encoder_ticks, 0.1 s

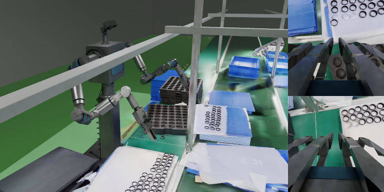R joints 124 -57 -108 -106 32 97 33, 503 -360 90, 52 0 -86, -14 -99 -8, 16. L joints -119 -91 116 -96 3 96 -21, 652 325 141, 51 2 -86, -6 -100 -7, 16. Camera 930 -1745 909, -31 89 -34, 94 33 0
3462,1398,819,845,2416,3147,2418,16,690,1013,3371,956,2080,3140,1807,16

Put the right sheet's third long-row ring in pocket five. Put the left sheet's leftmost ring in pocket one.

3464,1448,836,888,2429,3117,2376,18,639,1033,3317,1049,2022,3064,1838,18
